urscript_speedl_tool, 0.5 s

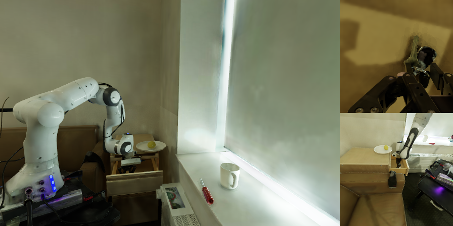R -313 674 1186, -4 100 -2, -90 -4 -43, 32. Camera 520, 0 14 99, 100 -2 0

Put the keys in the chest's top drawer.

speedl(in_tool([0.001, 0.000, 0.003, 0.00, 0.01, 0.00]), a=5)
rq_move(253)
